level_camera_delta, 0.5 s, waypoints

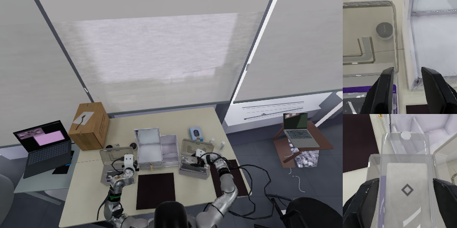R 126 926 412, -80 57 19, 22 -1 98, 55. L -235 897 393, -3 59 81, 100 1 3, 28. Camera 1071, 0 76 65, 100 0 0

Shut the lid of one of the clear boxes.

R498498500501499500484 L491494519500489498499
